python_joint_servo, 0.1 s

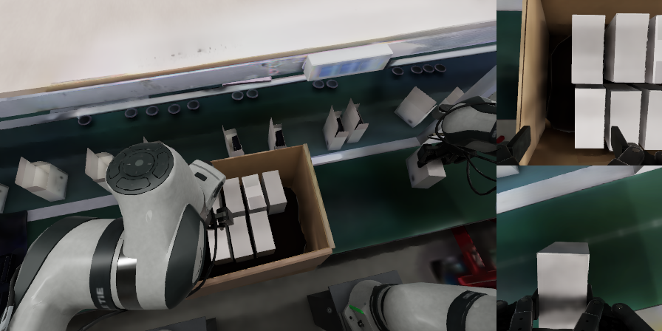R joints -16 -10 -21 -147 -6 137 -17, 344 -577 184, 0 -1 -100, -29 -96 1, 49. L joints 1 -49 -33 -157 -27 112 -12, 265 123 277, 2 -2 -100, 0 -100 2, 89. Camera 127 42 852, 44 -9 -89, -21 -98 0
right.servo_j([-0.288, -0.177, -0.374, -2.564, -0.105, 2.393, -0.296])
right.gripper.move(0.049)
left.servo_j([0.009, -0.853, -0.572, -2.747, -0.472, 1.956, -0.218])
left.gripper.move(0.089)

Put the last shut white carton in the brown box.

right.servo_j([-0.276, -0.314, -0.317, -2.644, -0.134, 2.329, -0.196])
right.gripper.move(0.048)
left.servo_j([0.039, -0.853, -0.541, -2.709, -0.420, 1.896, -0.200])
